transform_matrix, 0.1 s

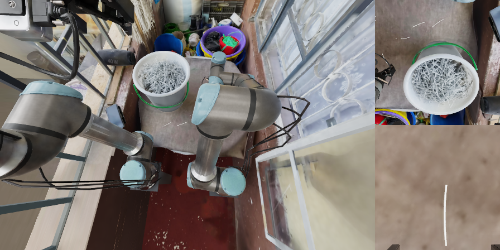R 584 -151 44, 0 0 -100, -30 95 1, 87. L 258 142 714, 47 2 -88, -1 100 2, 88. Camera -21 -46 907, 38 5 -93, 7 -100 -3
right matrix: -0.955 -0.297 -0.001 0.584 -0.297 0.955 0.005 -0.151 -0.001 0.005 -1.000 0.044; gripper: 0.087
left matrix: -0.883 -0.006 0.470 0.258 0.004 1.000 0.020 0.142 -0.470 0.019 -0.883 0.714; gripper: 0.088

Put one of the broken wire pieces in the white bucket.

right matrix: -0.955 -0.297 -0.002 0.573 -0.297 0.955 0.005 -0.154 0.001 0.005 -1.000 0.035; gripper: 0.046
